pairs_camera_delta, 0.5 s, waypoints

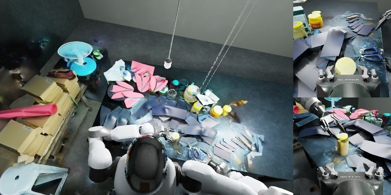R 376 419 1166, -54 -29 79, 78 -53 33, 83. L 231 309 1255, 78 25 57, 10 85 -51, 65. Camera 1346, 1 -52 -86

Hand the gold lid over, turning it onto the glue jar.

R: position x=+0 y=+0 z=+0 rotation rx=+0.0 ry=+0.0 rz=+0.0 grip=+1 | L: position x=+5 y=+3 z=+8 rotation rx=+0.1 ry=-1.7 rz=+0.8 grip=-14
